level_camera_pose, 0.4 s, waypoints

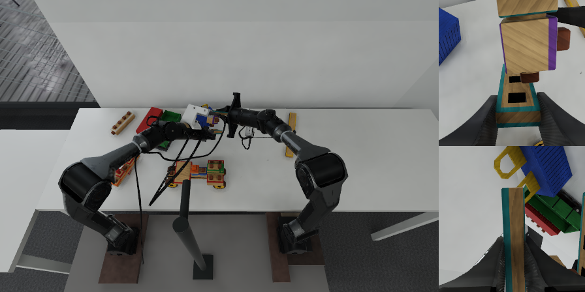R 7 675 587, -68 47 56, -13 68 -72, 15. L -47 709 520, 53 70 48, 82 -29 -49, 31. Camera 889, 0 84 54, 100 0 0
R502669397432547556487568428015 L488677380553570548582471451031

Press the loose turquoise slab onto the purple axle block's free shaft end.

R500670397432546558483566427000 L488677380553570548582471451000
